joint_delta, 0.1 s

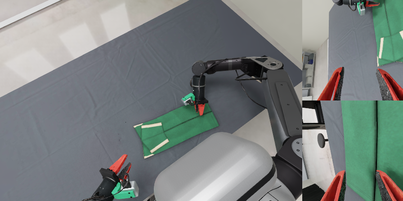R joints 13 130 -86 26 -86 -31, 272 -279 58, -66 36 -66, 65 -19 -74, 36. L joints -34 104 -16 43 36 18, 266 138 314, 37 -78 -50, -64 18 -75, 39. Camera 218 67 926, 27 -19 -94, -58 -82 0

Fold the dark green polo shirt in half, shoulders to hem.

R504498503501500500501 L471466494445482537501
